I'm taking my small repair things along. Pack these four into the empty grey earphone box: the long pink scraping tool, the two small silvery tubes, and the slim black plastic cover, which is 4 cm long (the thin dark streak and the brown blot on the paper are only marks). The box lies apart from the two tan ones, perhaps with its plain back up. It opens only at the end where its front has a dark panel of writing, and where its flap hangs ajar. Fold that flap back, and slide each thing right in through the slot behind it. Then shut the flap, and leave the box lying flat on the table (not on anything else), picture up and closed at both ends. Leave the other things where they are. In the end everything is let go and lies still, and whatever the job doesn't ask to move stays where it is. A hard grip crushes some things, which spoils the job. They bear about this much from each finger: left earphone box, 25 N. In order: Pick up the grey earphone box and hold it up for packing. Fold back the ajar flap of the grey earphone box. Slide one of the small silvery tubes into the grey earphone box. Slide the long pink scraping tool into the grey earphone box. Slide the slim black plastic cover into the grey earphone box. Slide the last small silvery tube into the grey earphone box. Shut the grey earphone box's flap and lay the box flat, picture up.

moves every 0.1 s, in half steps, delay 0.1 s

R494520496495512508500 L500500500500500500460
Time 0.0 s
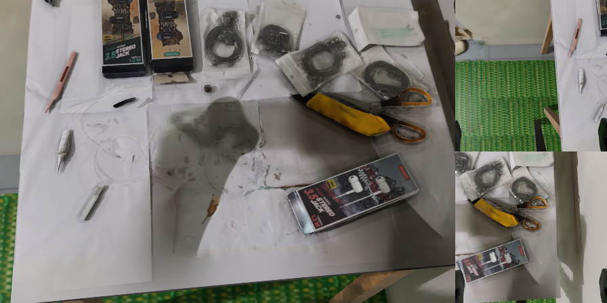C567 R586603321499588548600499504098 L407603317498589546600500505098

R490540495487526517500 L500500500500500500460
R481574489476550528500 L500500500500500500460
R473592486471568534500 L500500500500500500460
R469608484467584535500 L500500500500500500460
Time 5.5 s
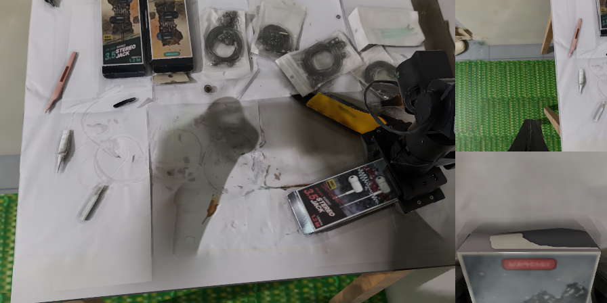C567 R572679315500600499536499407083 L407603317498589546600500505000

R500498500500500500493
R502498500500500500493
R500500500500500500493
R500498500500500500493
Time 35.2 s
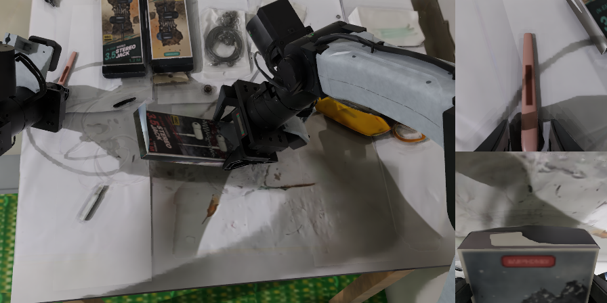C567 R506667325445582486523498403070 L438678355517570569597500476029

L500508494
L498508494
L500508494
L500508494
L500508494
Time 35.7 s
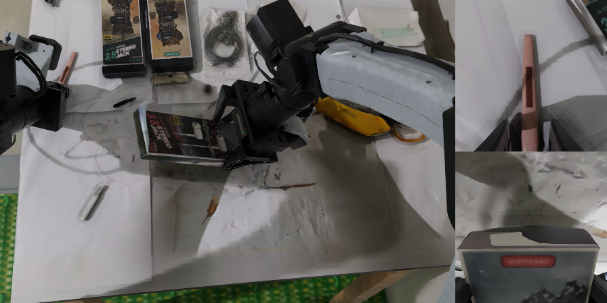C567 R506667325445582486523498403070 L438678355517571569597500476029

L498508494496500502495
L498508494496500502495
L500508494496500500495
L499508492496500500495
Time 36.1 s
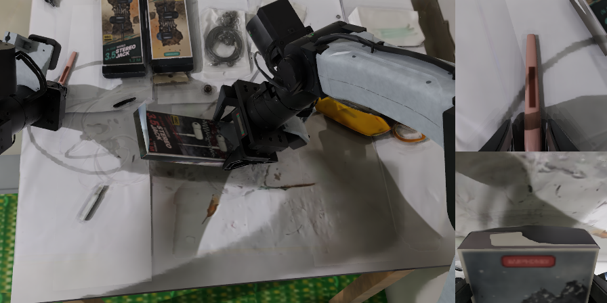C567 R506667325445582486523498403070 L438678355516571569597500477025

L501508492496500500495
L501508492496502500495
L501508492496500500495
L501508492496500500495
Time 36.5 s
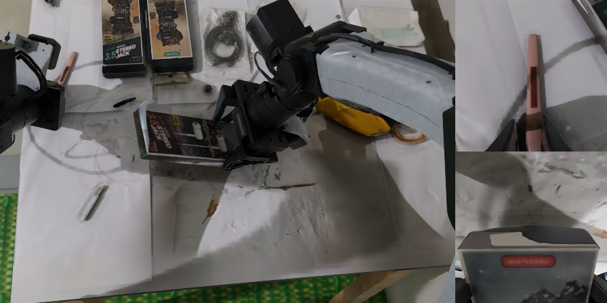C567 R506667325445582486523498403070 L437678355515571569597501477018

L501508492496502498495
L501506492496502498495
L501506492496502498495
L503506492496502498495
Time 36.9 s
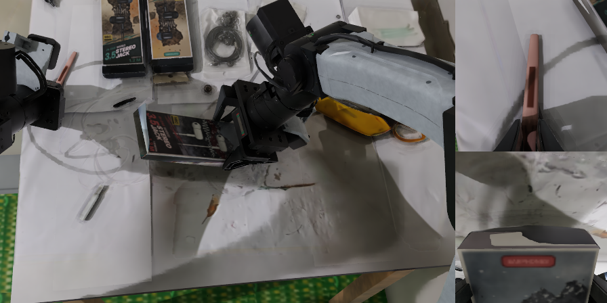C567 R506667325445582486523498403070 L437678355515571569597501477012

L504506494498502498495
L504504494498502498495
L504504494498502498495
L504504494498502498495
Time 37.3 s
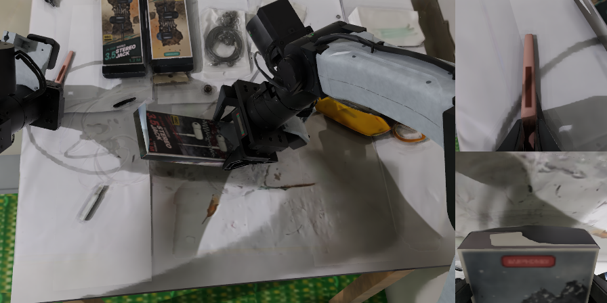C567 R506667325445582486523498403070 L437678355515571569597501477010

L504504494498502498508
L504504494
L504480494496504500500
L505454492496506502500
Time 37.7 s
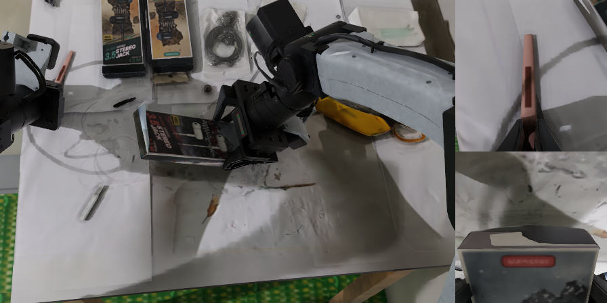C567 R506667325445582486523498403070 L437678355516571569597501477011

L510412473487520513500
L515372465484532525500
L525346460485548533500
L531340455489560537500
